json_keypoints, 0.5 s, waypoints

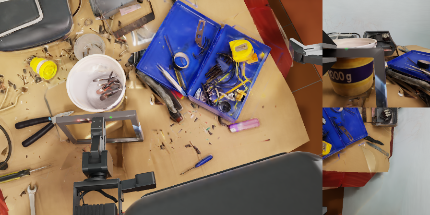R 359 -342 249, 78 19 -60, 24 -97 0, 107. L 298 153 127, 94 -18 -29, -29 5 -96, 14. Camera 170 34 881, 17 -5 -98, -27 -96 0
{"right": {"points": [265.7, -364.3, 320.1, 344.4, -280.2, 248.4, 374.4, -403.2, 248.8]}, "left": {"points": [185.2, 174.9, 161.5, 292.9, 153.9, 110.1, 302.8, 152.0, 142.9]}}

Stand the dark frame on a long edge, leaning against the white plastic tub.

{"left": {"points": [190.6, 174.4, 160.6, 296.2, 153.9, 101.4, 310.7, 151.1, 150.8]}}
